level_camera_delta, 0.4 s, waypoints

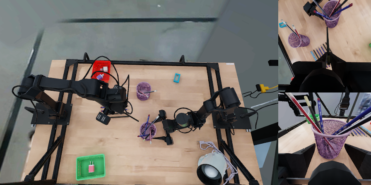R 92 987 207, -92 36 -17, -18 0 98, 77. L -95 854 288, 31 95 1, -46 16 -88, 6. Camera 1036, 1 92 40, 100 -2 0

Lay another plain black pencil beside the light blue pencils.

R500500500500500500460 L449568484482445492494
